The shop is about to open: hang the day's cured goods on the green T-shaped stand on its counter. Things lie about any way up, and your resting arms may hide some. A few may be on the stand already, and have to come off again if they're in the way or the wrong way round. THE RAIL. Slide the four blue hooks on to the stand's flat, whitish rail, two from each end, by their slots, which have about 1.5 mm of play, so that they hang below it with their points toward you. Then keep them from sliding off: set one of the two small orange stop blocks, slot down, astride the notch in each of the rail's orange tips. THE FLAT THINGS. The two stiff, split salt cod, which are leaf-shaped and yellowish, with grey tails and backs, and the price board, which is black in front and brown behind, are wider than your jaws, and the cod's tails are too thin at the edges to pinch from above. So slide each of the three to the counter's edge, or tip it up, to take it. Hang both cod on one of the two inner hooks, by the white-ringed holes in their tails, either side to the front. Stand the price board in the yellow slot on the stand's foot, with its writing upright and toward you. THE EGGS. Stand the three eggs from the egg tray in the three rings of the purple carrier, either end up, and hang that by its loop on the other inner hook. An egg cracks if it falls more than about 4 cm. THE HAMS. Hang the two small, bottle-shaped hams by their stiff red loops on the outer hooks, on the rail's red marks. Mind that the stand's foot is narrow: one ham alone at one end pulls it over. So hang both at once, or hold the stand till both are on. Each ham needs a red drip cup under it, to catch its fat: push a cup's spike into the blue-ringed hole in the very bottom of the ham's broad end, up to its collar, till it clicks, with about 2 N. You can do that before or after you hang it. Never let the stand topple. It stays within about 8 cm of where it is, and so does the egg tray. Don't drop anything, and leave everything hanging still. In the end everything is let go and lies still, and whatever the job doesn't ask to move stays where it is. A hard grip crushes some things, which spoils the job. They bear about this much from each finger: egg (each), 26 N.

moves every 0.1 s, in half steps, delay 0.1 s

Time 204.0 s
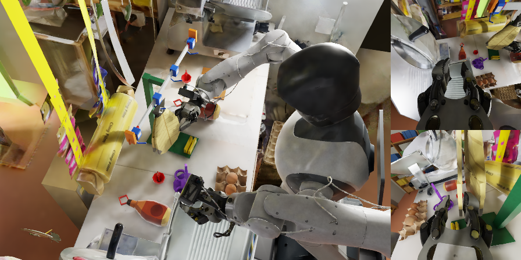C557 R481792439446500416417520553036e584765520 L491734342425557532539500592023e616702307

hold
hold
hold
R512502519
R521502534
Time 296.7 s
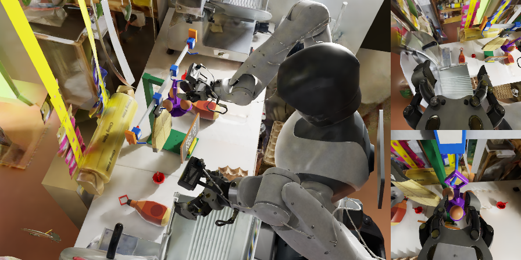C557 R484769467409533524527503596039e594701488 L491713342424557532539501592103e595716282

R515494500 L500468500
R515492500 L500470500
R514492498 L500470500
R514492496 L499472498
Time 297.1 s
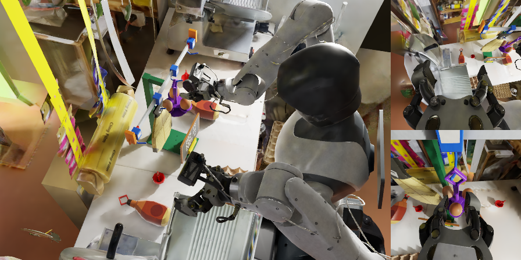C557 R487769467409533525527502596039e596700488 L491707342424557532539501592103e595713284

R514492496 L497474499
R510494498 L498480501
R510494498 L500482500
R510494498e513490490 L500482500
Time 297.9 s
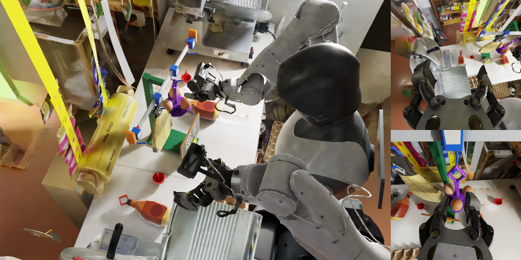C557 R491767465409533524527502596039e600698487 L492699342424557532539501592103e594708289

R507496501 L497488499
R506496499 L500488500
R506498499 L500488500
R506496499 L500490500
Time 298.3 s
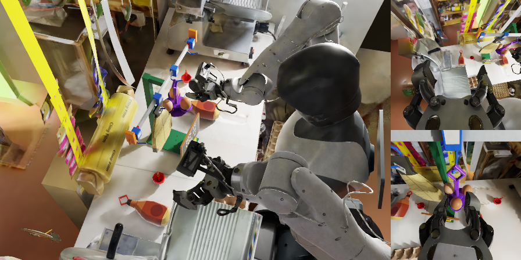C557 R492767465409533525527502596039e601698487 L491697342424557532539501592103e595706290

R504496500 L500490500
R504496498e509494492 L500490500e508488514
R506498499e510492489 L500490500e509488516
R507498501 L499490498
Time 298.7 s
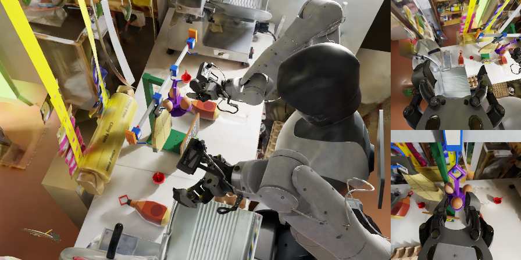C557 R493766464409533524527503596039e602697486 L491695342424557532539501592103e595705292

R505500502 L499490498
R505500502 L500492500
R504498500 L500490500
R504496500 L500492500
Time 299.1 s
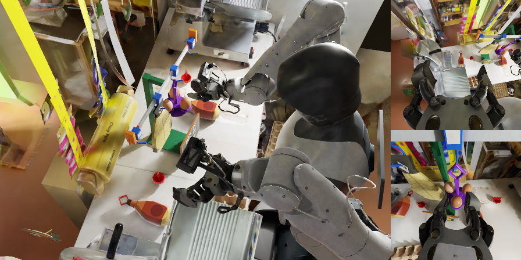C557 R494766464409533524527502596039e603697485 L491693342424557532539501592103e596704293

R503498501 L500494500e507492512
Le507492510
hold
hold
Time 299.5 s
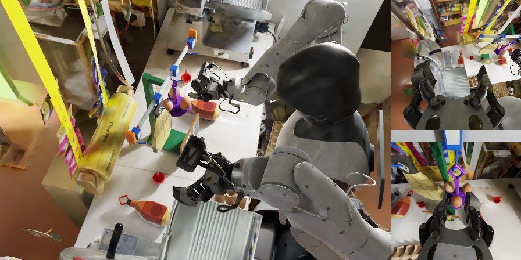C557 R494766464409533525527502596039e603696485 L491692342424557532539501592103e596702295

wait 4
L496504502501500497500e497496503
L485516505499500494500e489490509
L466534508496498486500e476480521
L451554513494496481500e463470531
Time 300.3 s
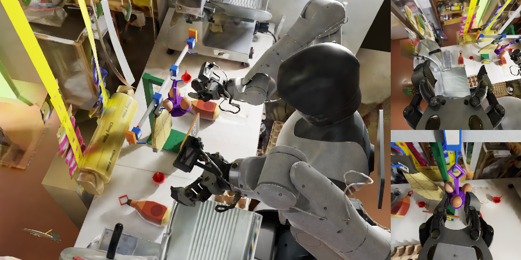C557 R494766464409533525527502596039e604697485 L489694342426559531539500592103e594701296

L439572516491494475500e450466541
L430588520492494471500e437462551
L425604524490496467500e424464561
L423622525487494464500e412470569
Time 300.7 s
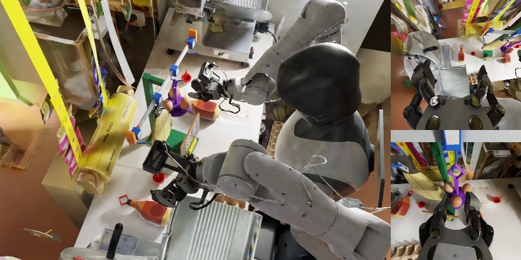C557 R494766464409533525527502596039e604697485 L477708346436573526536498593103e584694305

L422638527484494463500e400478576
L427652532484496463500e392490582
L434664533483498461500e386506584
L445674535483500461500e384522585
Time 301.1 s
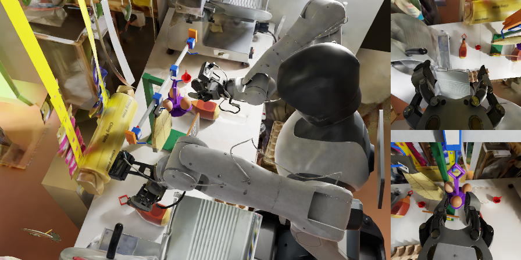C557 R494766464409533525527502596039e604697485 L462735353456588516532499595103e565691321

L460684537483500461500e386536584
L470688537482502464500e393550584
L484686538485504465500e401562578
L498680536486504469500e413570571
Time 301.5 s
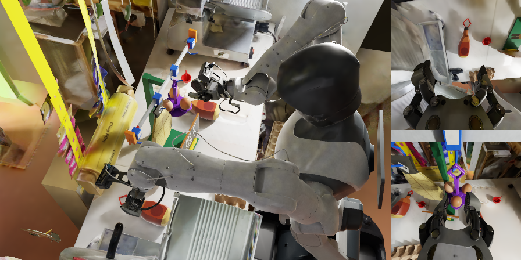C557 R494766464409533525527502596039e604697485 L454771361480598507533501594103e543699338

L512670532487506471500e428574564
L521656532491506474500e438574558
L525636526492506477500e451570548
L526610519494506481500e464560538
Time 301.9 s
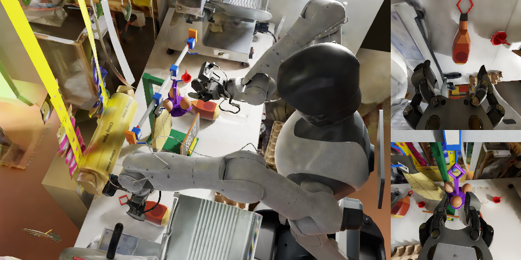C557 R494766464409533525527502596039e604697485 L457806369501600499538500593103e529713351

L522582515494504485500e474546526
L514550507496502491500e485528515
L508522503e494512507
L502506499
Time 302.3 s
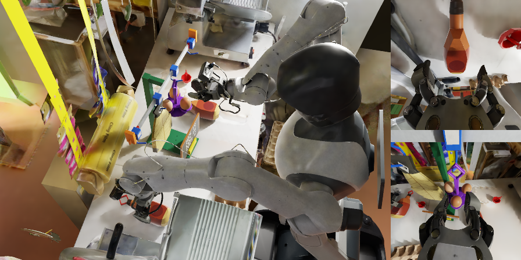C557 R494766464409533525527502596039e604697485 L460816371507600497539500592103e524720355

hold
L504502500
L504502500
L504502498
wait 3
L502514499
L504526500
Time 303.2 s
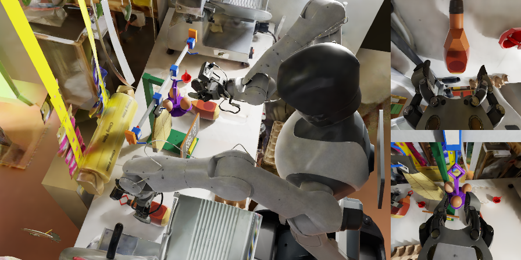C557 R494766464409533525527502596039e604697485 L460817371507600497539500592103e524721355

L506532499
L504528498
L504528498
L504530498
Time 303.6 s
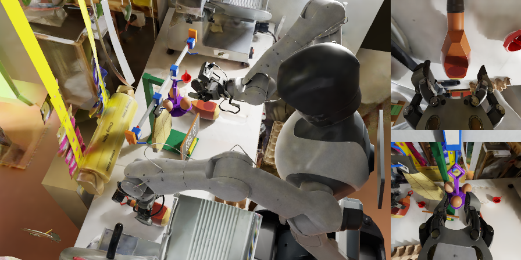C557 R494766465409533525527502596039e604697485 L461823371508600497540500592103e523723356

L504532498
L504528498
L504526498
L502526499
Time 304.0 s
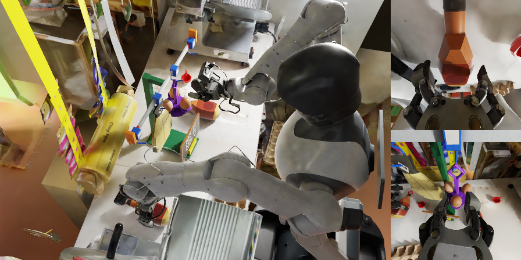C557 R494766465409533525527502596039e604697485 L462828371508600497540500592103e522725356

L502518499
L500508500498500501460
L497502499498500501460
L497500499500500500464
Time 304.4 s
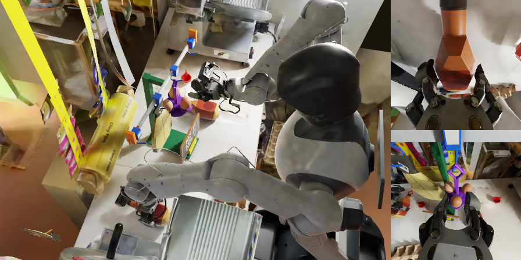C557 R494766465409533525527502596039e604697485 L462831371508600497540500592087e522726356

L500500500500500500471
L500500500500500500471
L500500500500500500471
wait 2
L500484500
L500468500
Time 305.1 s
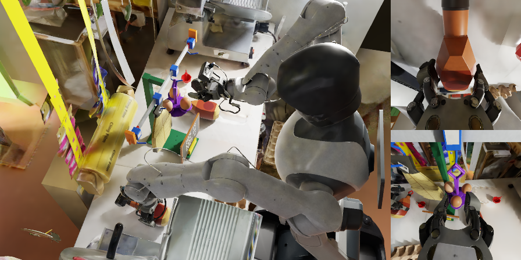C557 R494766465409533525527502596039e604697485 L462831370508600496540500592084e522726356

L496454502
L490448502
L494450502
L493450503
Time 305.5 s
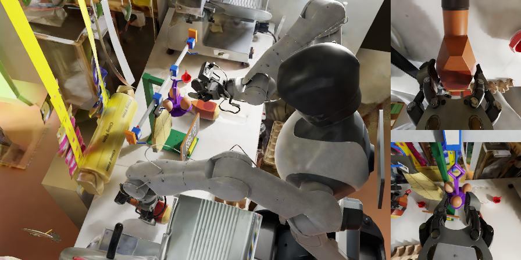C557 R494766465409533525527502596039e604697485 L463824370509600496540500592084e523723356

L494466502
L493482503
L494490502
L494490502
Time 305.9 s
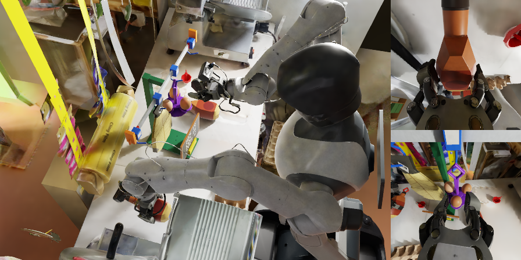C557 R494766465409533525527502596039e604697485 L463820370509600496540500592084e524721355

L494490502
L494490502
L494492502
L496496502
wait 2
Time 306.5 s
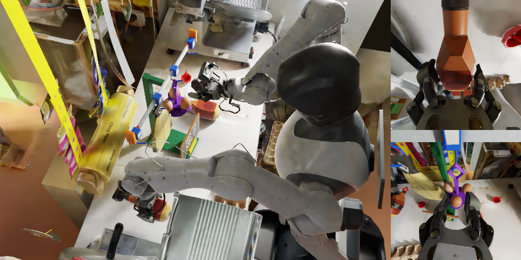C557 R494766465409533525527502596039e604697485 L462819370508600496540500592084e526719356

hold
L505478515501500517490
L508456529499502533490
L516448537500506535490
L518458536502508534490
L516474528503508527490
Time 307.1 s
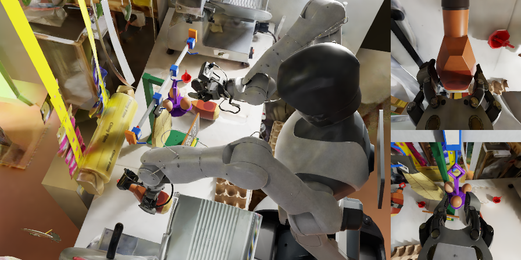C557 R494766465409533525527502596039e604697485 L463811377486599498541507591084e535708358

L515482524505508522490
L511488521504506520490
L509490516502504514490
L507492517505506515490
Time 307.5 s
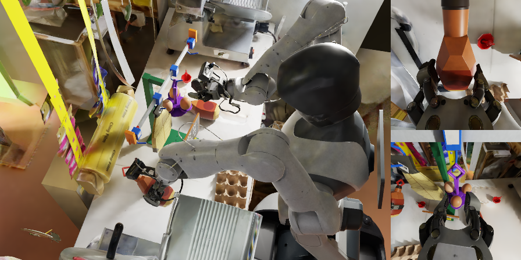C557 R494766465409533525527502596039e604697485 L465808382471596503544511589084e544700359

L506490519506506519490
L510490522507506521490
L506494515506504513490
L506494515506504513490
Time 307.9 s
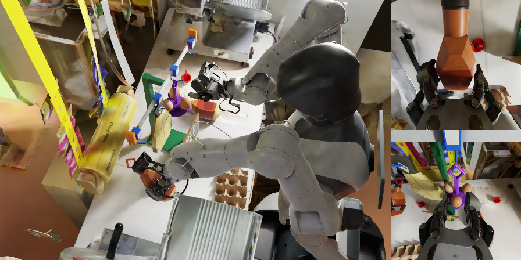C557 R494766465409533525527502596039e604697485 L466806387459591509546512588084e549697360

L502490521509504520490
L506488524510504522490
L505490522511504521490
L503488523512504523490
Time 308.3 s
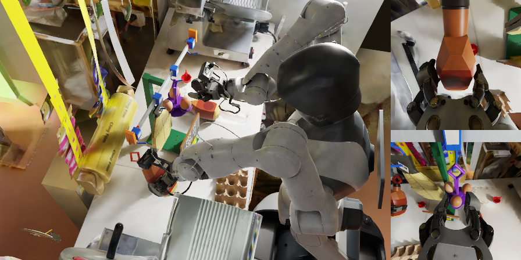C557 R494766465409533525527502596039e604697485 L467803391448583517547512587084e553695360

L504490518511502519490
L502490521511500521490
L499490522514500527490
L504494518511502519490
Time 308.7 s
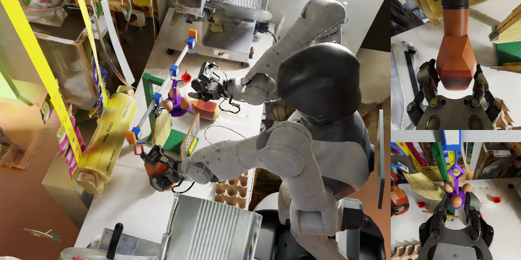C557 R494766465409533525527502596039e604697485 L466800396435571525546511588084e555694360

L502496514510500518490e489504496
L496492515511498521490e483508496
L500496515512498519490
L499500513512496517490
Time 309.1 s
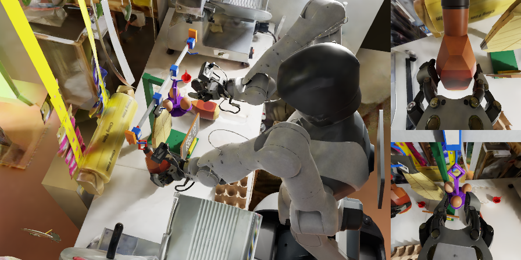C557 R494766465409533525527502596039e604697485 L466798400425558531544510589084e553695360

L498498512512496519490
L498498512510498518490
L501504506505498511490
L499502507505498511490
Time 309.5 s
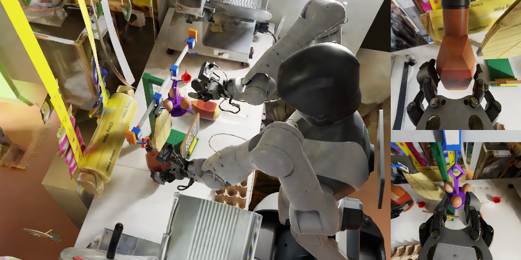C557 R494766465409533525527502596039e604697485 L465797403418546533541507591084e550697361

L495498509509496516490
L497500508509496516490
L499502507506496513490e472520501
L499502503503498507490e478514494
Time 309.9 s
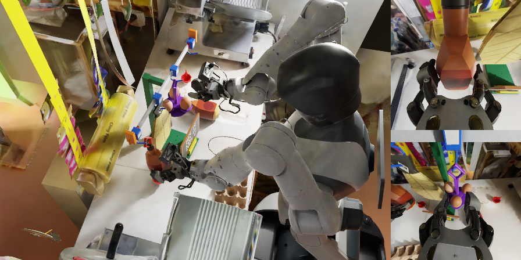C557 R494766465409533525527502596039e604697485 L464796404412535533537506593084e546701364

L495500504506498508490
L492496506508496514490
L493500509508496514490
L495500509508496514490
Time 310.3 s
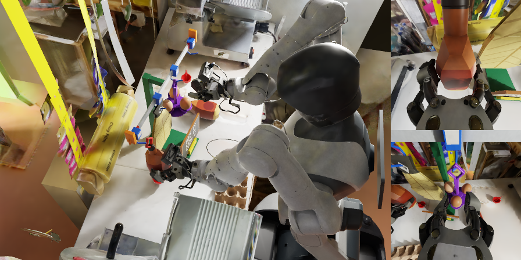C557 R494766465409533525527502596039e604697485 L463795405409527532534504594084e542704364

L496500506505496511490
L495500504505496511490e474524500
L492498506508496514490e470528502
L492500506510494513490
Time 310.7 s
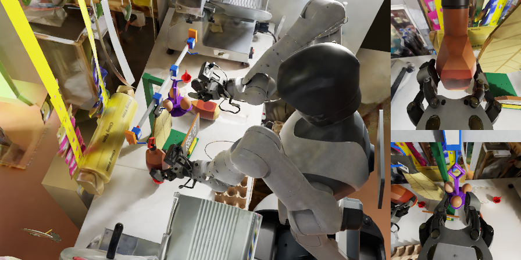C557 R494766465409533525527502596039e604697485 L462795406406518530531502595084e538708366

L493502505508494514490
L497502508505496511490
L500502504
hold
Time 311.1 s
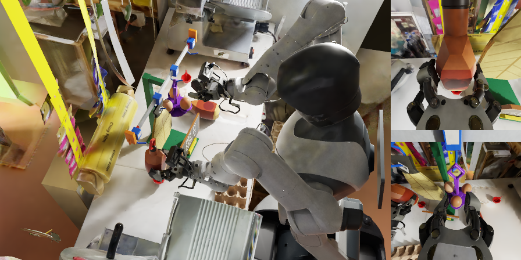C557 R494766465409533525527502596039e604697485 L460795407404510527527499596084e534713368

hold
hold
L498500501
L498506501500502504490
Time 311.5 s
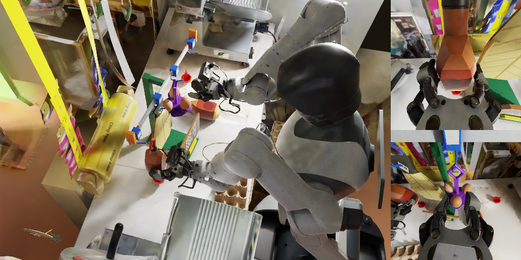C557 R494766465409533525527502596039e604697485 L460795407404509527527500596084e534714368

L498510501
L500510500
L500506500
L500506500
